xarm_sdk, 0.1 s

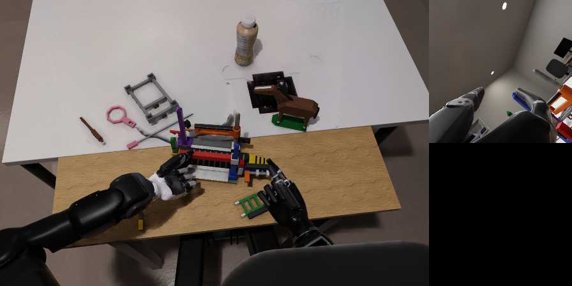R 385 -79 205, 72 46 52, 64 -16 -75, 41, tips -1 86 173, -2 145 179, -14 100 120, -32 100 120, -50 102 118. L 459 94 125, 72 -70 2, 0 -3 -100, 21, tips -1 102 163, -4 141 174, 7 102 116, 26 106 115, 44 111 111. Camera 117 64 872, 44 -3 -90, -8 -100 0
right.set_servo_cartesian([385.2, -79.2, 205.2, -55.5, -24.3, -72.9])
right.set_gripper_position(348)
right.move_thumb(-0.6, 86.5, 172.8)
right.move_index(-1.6, 144.7, 179.2)
right.move_middle(-14.3, 100.1, 119.8)
right.move_ring(-32.0, 99.9, 119.6)
right.move_little(-50.3, 102.4, 118.4)
left.set_servo_cartesian([459.2, 94.2, 124.7, -88.8, -1.1, -134.3])
left.set_gripper_position(186)
left.move_thumb(-1.2, 101.7, 163.1)
left.move_index(-4.3, 141.4, 173.6)
left.move_middle(7.3, 102.1, 116.0)
left.move_ring(26.2, 106.3, 114.8)
left.move_little(44.2, 110.9, 111.4)

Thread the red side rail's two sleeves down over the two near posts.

right.set_servo_cartesian([389.0, -45.1, 193.3, -59.3, -18.0, -65.5])
right.set_gripper_position(397)
right.move_thumb(-0.6, 87.0, 172.6)
right.move_index(-1.6, 144.2, 179.1)
right.move_ring(-32.0, 100.0, 119.4)
left.set_servo_cartesian([459.2, 94.2, 124.8, -88.6, -1.1, -134.3])
left.set_gripper_position(0)
left.move_thumb(-1.2, 101.4, 163.3)
left.move_index(-4.2, 141.1, 173.5)
